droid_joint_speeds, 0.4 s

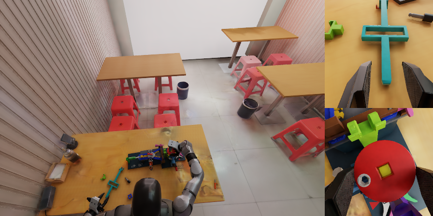R joints -84 -52 77 41 47 19 61, 380 -134 93, 21 53 -82, 94 -34 2, 66. L joints 22 83 -63 23 -103 -73 -48, 134 327 33, 82 -37 -43, -41 -91 0, 35. Camera -74 -67 1085, 67 -2 -74, -6 -100 -3

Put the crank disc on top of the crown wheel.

[-0.02, -0.01, -0.01, -0.01, 0.00, 0.00, 0.00, 0.32, 0.00, 0.00, 0.00, 0.00, 0.00, 0.00, 0.00, 0.57]
